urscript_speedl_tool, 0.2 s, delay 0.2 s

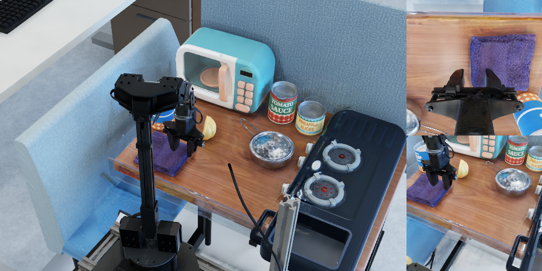R -38 855 890, 0 100 0, -88 0 48, 35. Camera 900, 0 68 74, 100 -1 0

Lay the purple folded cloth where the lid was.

speedl(in_tool([0.003, 0.003, 0.081, 0.01, 0.03, 0.00]), a=5)
rq_move(91)
